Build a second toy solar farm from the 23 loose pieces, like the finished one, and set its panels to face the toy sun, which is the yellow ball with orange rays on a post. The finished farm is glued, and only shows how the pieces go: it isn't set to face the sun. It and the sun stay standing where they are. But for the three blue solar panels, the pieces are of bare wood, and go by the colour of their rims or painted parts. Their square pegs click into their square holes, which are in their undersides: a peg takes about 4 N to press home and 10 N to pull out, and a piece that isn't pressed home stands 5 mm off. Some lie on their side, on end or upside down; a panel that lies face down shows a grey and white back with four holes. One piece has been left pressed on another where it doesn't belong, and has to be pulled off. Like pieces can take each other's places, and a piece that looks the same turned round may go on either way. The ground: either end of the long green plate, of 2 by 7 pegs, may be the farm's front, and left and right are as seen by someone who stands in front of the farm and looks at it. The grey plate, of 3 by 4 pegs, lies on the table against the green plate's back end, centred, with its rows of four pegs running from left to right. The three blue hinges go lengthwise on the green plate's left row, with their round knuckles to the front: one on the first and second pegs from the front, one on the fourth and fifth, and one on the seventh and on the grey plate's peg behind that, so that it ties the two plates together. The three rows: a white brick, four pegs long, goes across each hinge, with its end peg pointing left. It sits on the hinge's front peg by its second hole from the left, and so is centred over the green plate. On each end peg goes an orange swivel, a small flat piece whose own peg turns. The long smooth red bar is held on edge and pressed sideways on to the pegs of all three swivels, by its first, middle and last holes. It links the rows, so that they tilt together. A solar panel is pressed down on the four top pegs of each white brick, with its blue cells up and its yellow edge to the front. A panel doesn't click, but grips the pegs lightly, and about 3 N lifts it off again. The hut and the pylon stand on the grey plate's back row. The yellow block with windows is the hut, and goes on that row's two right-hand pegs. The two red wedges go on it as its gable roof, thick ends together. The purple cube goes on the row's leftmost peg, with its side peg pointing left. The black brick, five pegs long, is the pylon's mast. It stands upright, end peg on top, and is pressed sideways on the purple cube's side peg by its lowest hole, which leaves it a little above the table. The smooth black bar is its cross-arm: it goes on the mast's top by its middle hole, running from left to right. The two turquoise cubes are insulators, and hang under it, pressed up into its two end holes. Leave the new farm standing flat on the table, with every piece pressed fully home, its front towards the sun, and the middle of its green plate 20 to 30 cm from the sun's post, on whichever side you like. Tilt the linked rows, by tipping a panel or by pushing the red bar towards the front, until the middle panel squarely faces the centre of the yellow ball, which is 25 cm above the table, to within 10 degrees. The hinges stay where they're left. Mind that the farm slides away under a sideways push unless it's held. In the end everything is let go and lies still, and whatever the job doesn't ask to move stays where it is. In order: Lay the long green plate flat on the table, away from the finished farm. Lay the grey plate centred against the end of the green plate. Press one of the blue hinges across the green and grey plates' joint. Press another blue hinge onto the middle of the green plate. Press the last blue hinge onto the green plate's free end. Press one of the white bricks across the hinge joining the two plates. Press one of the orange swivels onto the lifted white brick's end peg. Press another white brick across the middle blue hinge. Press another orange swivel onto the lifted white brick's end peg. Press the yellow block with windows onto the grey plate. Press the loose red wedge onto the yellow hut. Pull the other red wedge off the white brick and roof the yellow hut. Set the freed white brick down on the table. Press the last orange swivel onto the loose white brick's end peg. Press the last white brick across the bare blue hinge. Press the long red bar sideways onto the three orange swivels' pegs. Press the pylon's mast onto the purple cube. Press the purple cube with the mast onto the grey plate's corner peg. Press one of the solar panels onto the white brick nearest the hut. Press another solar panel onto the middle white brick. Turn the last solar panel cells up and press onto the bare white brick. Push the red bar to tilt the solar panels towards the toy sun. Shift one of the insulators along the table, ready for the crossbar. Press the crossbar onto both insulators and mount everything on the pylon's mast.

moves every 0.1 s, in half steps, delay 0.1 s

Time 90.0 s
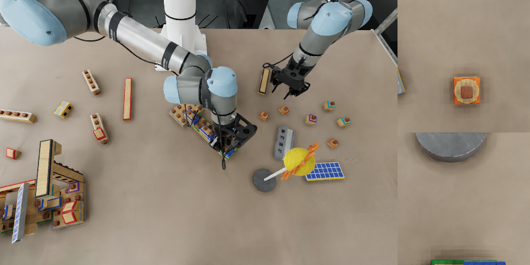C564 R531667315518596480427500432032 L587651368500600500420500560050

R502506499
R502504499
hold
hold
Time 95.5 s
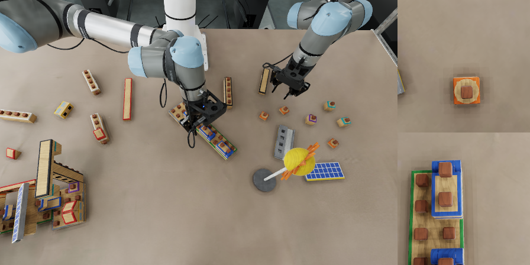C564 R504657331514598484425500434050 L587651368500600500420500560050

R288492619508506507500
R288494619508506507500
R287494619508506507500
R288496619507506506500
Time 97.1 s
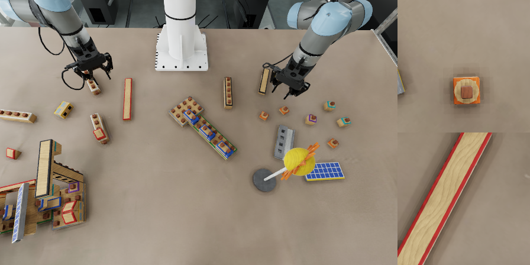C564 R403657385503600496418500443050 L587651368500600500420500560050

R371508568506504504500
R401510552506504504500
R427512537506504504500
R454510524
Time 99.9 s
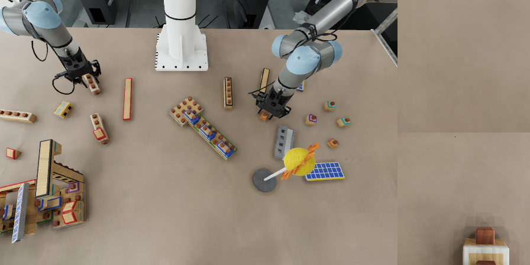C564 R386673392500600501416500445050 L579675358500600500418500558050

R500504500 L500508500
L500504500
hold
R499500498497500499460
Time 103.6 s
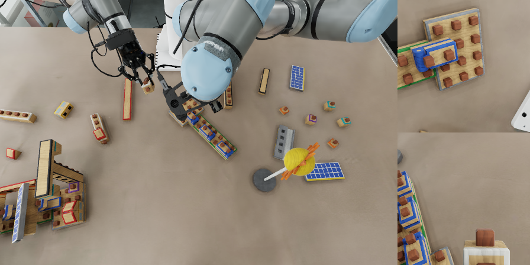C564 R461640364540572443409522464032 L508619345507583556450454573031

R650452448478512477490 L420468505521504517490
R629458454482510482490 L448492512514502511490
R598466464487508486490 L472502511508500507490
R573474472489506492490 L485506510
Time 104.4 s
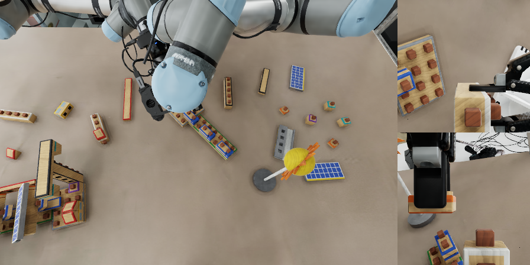C564 R487632355544558431410529467032 L495615345501576564456443569031

R503498496
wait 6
L491486495
L481470489
L464474480499502498490
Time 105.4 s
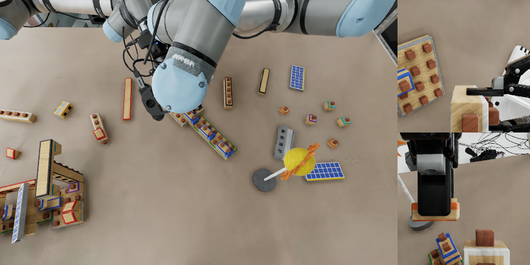C564 R488631354544557431410529467032 L495615346501576565456442569031

L450480470
L453506471
L458532478
L470540492
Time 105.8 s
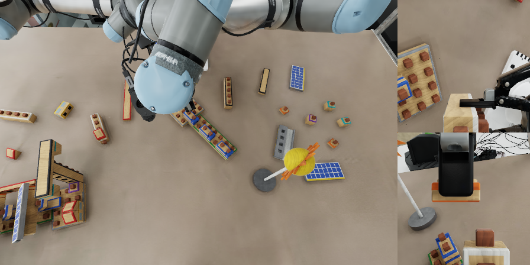C564 R488631354544557431410529467032 L490613343502576565456443569031

L480542505
L488530508
L494518507
L500512504
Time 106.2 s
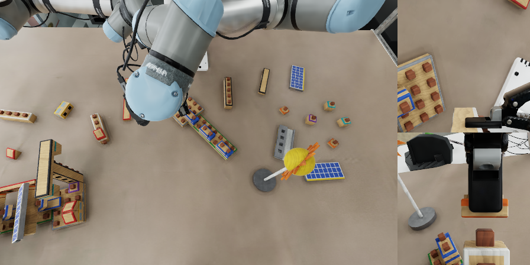C564 R488632354544557431410529467032 L487617343502577564456443569031

L501508502
L501504502
hold
hold
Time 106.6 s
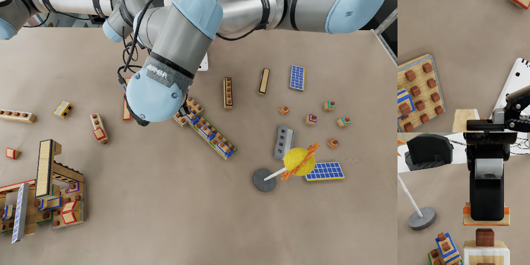C564 R488631354544557431410529467032 L487619343502577564456443569031

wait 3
L500500500
L498502501
L499504503
L499504503
L499506503
L500506504
L500506504
L500506504
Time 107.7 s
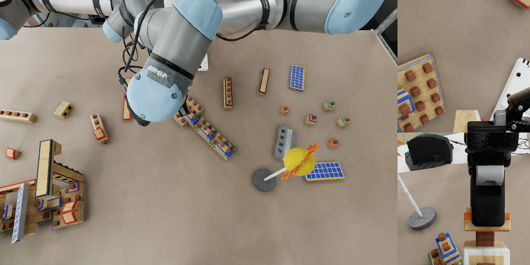C564 R488631354544557431410529467032 L487619344502577564456443569031

L500506504
L501506506
L501506506
L498504505
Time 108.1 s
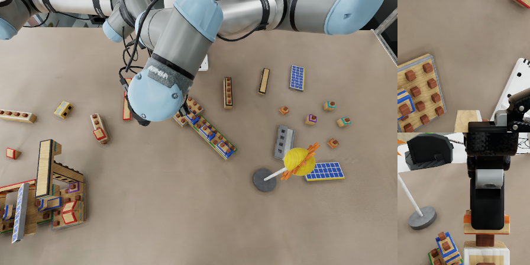C564 R488632354544557431410529467032 L487620344502577564456443569031

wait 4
L499504503
L500506504
L501508506
L502510508
L501510506
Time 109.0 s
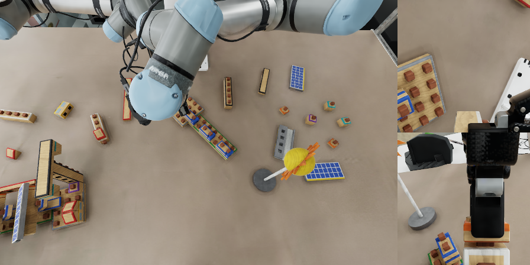C564 R488632354544557431410529467032 L487621345502577564456443569031

L501510506
L501508506
L500506504
L501508506
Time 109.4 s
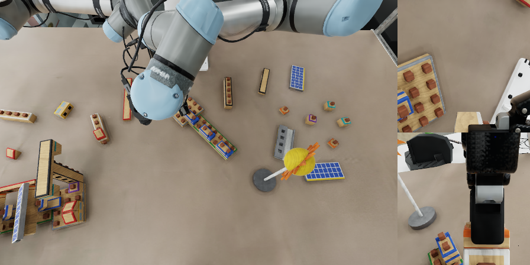C564 R488632354544557431410529467032 L487622346502577564456443569031

L501508506
L501508506
L500506504
L501502502
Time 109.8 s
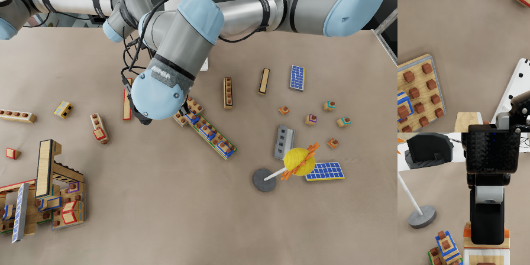C564 R488632354544558431410529467032 L487622346502577564456443570031

R501496497 L499496498
R501496497 L500492496
R501496497 L499490494
R499496498 L499490494
L498492492
L499492494
L499494494
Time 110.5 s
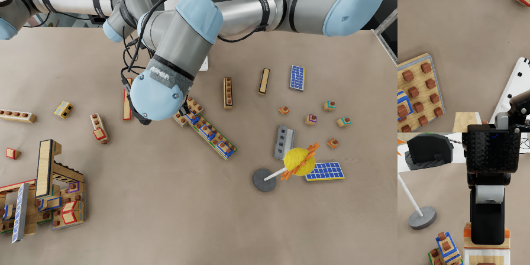C564 R488632354544557431410529467032 L487622346502576564456443569031

L500494496
L500494496
L500496496
L500496496
L500496496
L499500498
L500502500
L500502500500500500514
L500502500500500500512
L500502500500500500512
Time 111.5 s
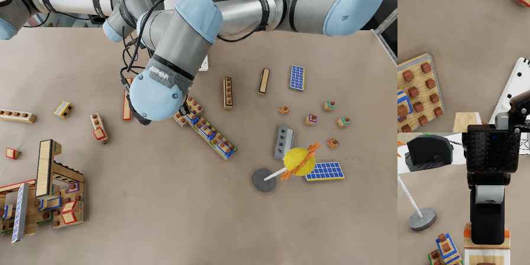C564 R488631354544557430410529468032 L487621346502576564456443569031

L500502500500500500512
L500484487500500500508
L500466471
L499448456
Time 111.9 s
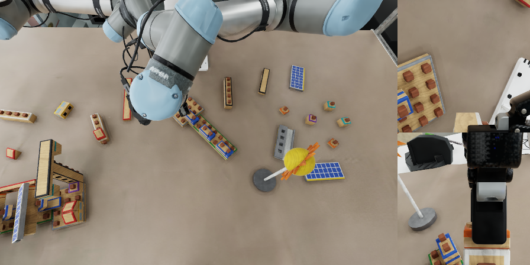C564 R488631354544557431410529467032 L487621345502576564456443569042

L499432443
L516442450496498500507
L533454462488498499507
L575478486482498500507
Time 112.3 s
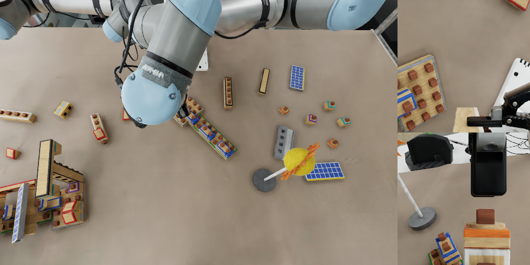C564 R488631354544557431410529467032 L487615340502577564456443569042

L611498505475496499507
R505492478 L656522525472496498500
R510482455 L687536539469494499500
R520470411 L708546550469494499500
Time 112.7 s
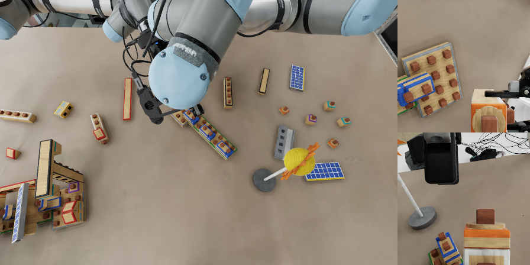C564 R488631354544557431410529467032 L499614340502582557455449574050

R527462376 L719552555467494500500
R538466342516516501490 L723554560466494498500
R547472320534532502490 L726556561466494498500
R551492332560556505490 L725558563466494498500
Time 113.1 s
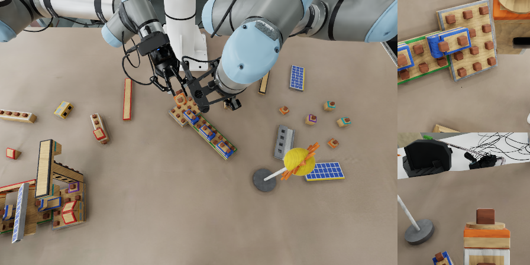C564 R491628341543559431410530469032 L524621346501589546453460579050

R551508352580576504490 L725560563469494499500
R547528394596592505490 L723560564469494499500
R542540429605602507490 L723562564469494499500
R537556480608606508490 L723562564469494499500
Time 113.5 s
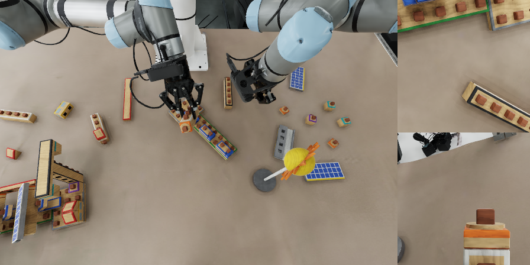C564 R498630323524578443405532503032 L551629354500594534451471582050

R534568519610608507490 L722564565469494499500
R531584569599598508490 L719564564467494500500
R530600610588588507490 L714566564467494500500
R524602628563564506490 L698562558469494499500
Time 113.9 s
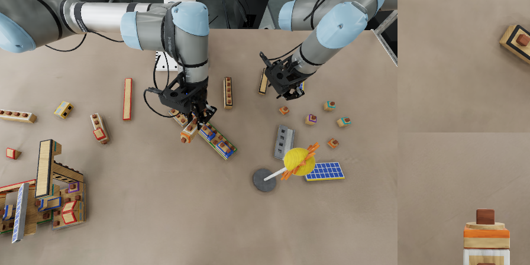C564 R502639324504597478417516553032 L578637361500598521449481584050

R517602638542542504490 L683560554471496499500
R513588625523524502490 L656556548473496499500
R507574607512512501490 L633552541475496499500
R502562588505506502490 L598544529478496500500
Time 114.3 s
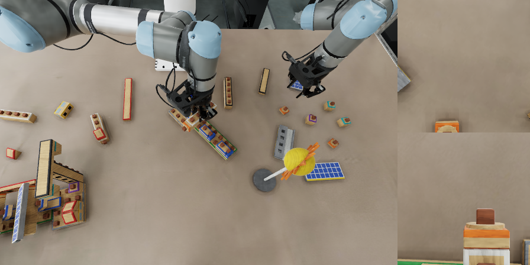C564 R504650340500600498430501572032 L600645368500600509447492585050

R500550573 L572538521482498500500
R500534551 L546528513487498500500
R500522533 L528518507493498499500
R500512518 L515510504
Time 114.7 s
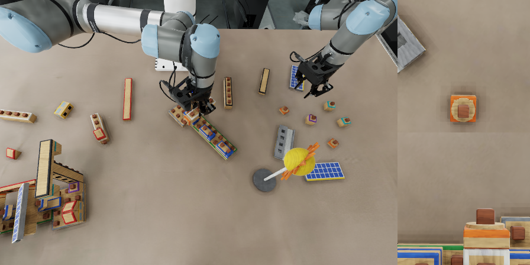C564 R504657349499600500432499573032 L610649370500600501446499584050

R500506509 L507506501
L504502500
hold
hold
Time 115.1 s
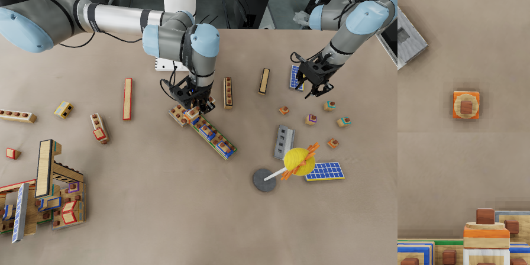C564 R504658351499600500432499573032 L611650371500600500446500584050

R500498496
R500498496
R500498496
R500498496
R500498496
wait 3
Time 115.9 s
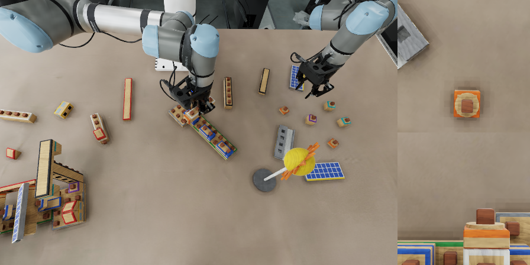C564 R504658350499600500432499573032 L611650371500600500446500584050

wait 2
R487492491
R472486478
R469496477
R470508479
R479512488
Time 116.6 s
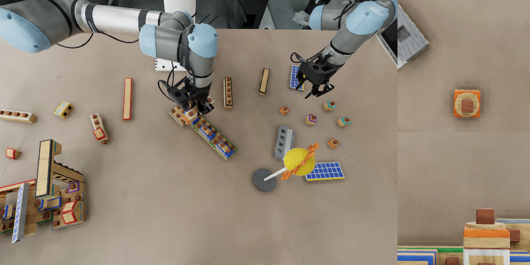C564 R502657348499600500432499573032 L611650371500600500446500584050

R488512493
R492510497
R495508498
R495506498
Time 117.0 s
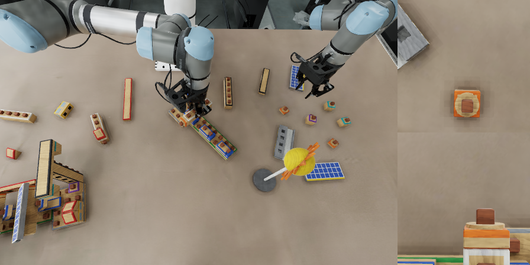C564 R501658347499600500432500573032 L611650371500600500446500584050

R496504500
R496504500
R497502499
hold
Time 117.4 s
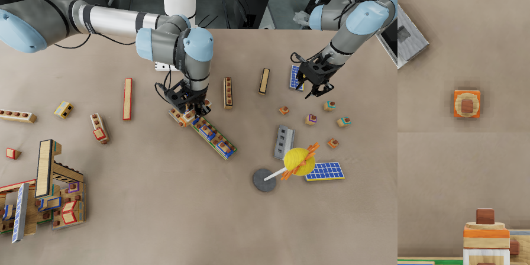C564 R500658347499600500432499573032 L611650371500600500446500584050

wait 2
R500502500
R500504500
hold
R501504502
R501506502
R501506502
R501506502
R501506502
R501506502
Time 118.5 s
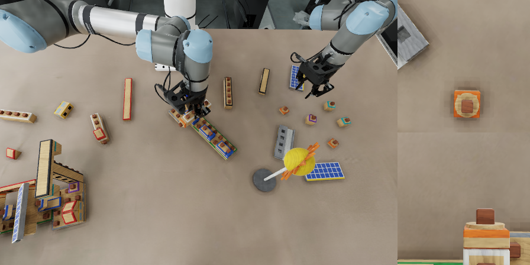C564 R500659347499600500432499573032 L611650371500600500446500584050

R501506502
R499506503
R501506502
R501506502
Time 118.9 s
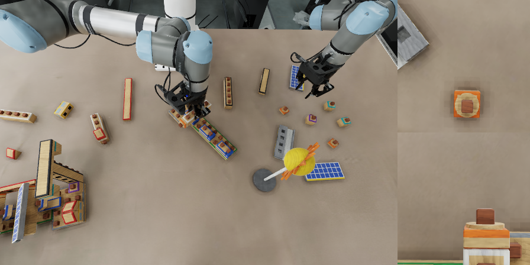C564 R500660347499600500432499573032 L611650371500600500446500584050

R501506502
R501504502
hold
hold
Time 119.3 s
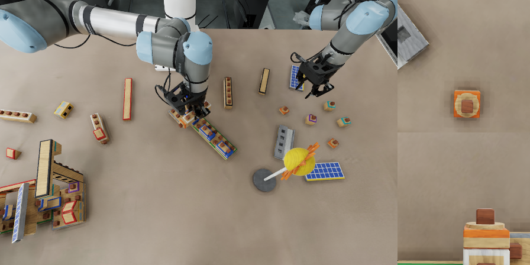C564 R500661347499600500432499573032 L611650371500600500446500584050

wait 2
R501502502
R501504502
R500506500
R498508501
R498508501
R498508501
R498508501
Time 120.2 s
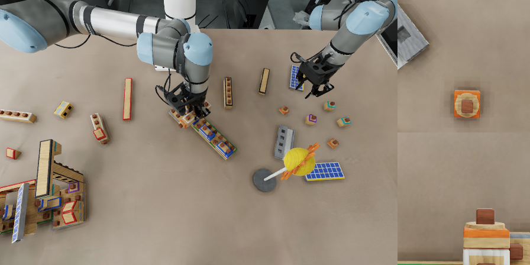C564 R500662347499600500432500573032 L611650371500600500446500584050

R496508502
R496506500
R496506500
R500500500
hold
R500498500
R498496501
R498494501
R496494500
R497494499
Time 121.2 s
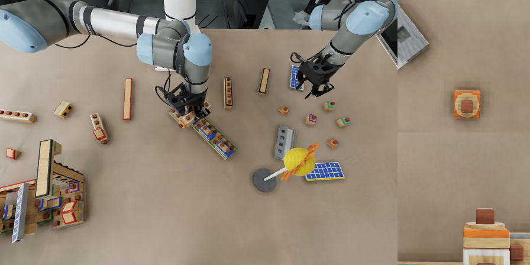C564 R500662347499600500432499573032 L611650371500600500446500584050

R497492499
R499492498
R499492498
R499492498
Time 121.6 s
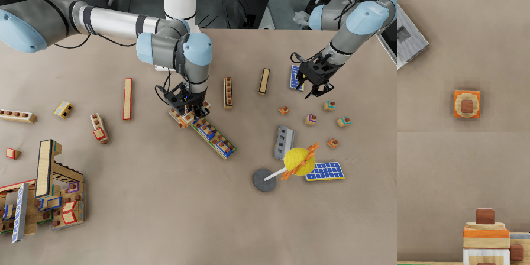C564 R500662348499600500432499573032 L611650371500600500446500584050

R501492497
R501494497
R501494497
R501494497
R500496496
R500496496
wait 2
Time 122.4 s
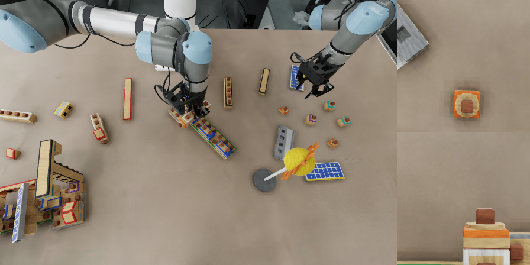C564 R500661347499600500432499573032 L611650371500600500446500584050

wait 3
R501506502
R501512502
R501512502
R501510502
R499508503500500500514
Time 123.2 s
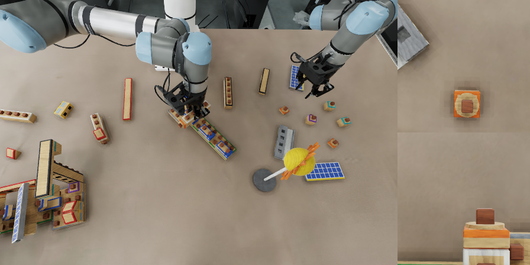C564 R500661347499600500432500573032 L611650371500600500446500584050

R499506503500500500511
R499506503500500500511
R499506503500500500511
R499484503500500500511
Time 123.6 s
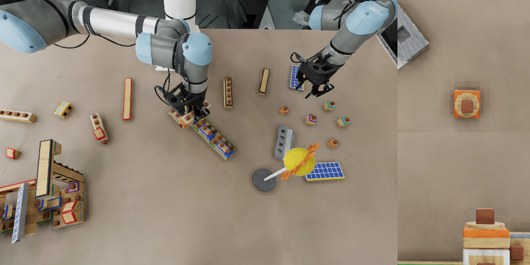C564 R500661347499600500432500573038 L611650371500600500446500584050

R497462504
R497442504501498502507
R498428501500498500507
R471434499500480500507
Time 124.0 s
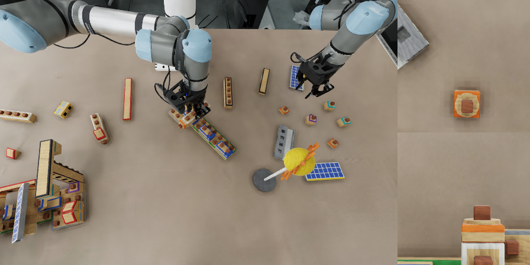C564 R500659348499600500432500573043 L611650371500600500446500584050

R446442499500464500507
R394458497500446500500
R348474497500432500500
R310482497500424500500
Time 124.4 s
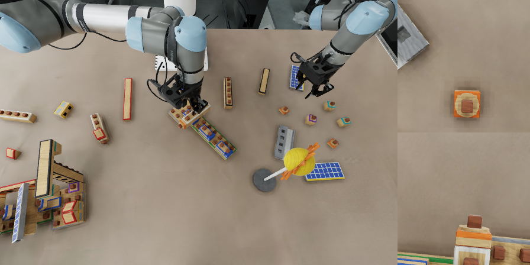C564 R494652348499600500423500564050 L611650371500600500446500584050

R284488499500420500500
R270492501500418500500
R263494500500420500500
R261496501500420500500
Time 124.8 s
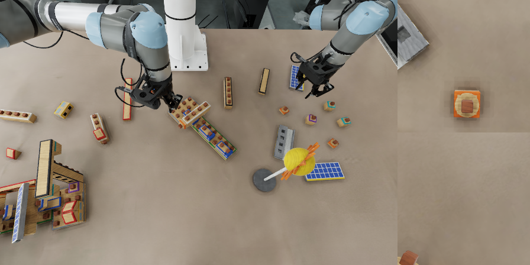C564 R470651347499600500407499536050 L611650371500600500446500584050

R259498502500422500500
R259500502500422500500
R258502503500424500500
R258502503500424500500
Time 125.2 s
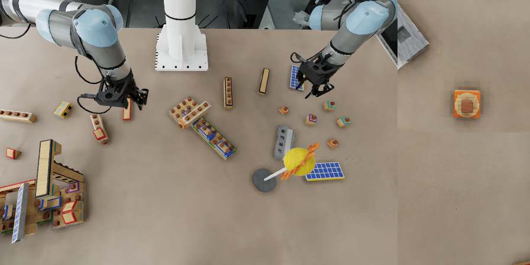C564 R441651347499600499400499504050 L611650371500600500446500584050

R258504503500424500500
R259504502502424499500
R259506502502424499500
R259506502502426499500
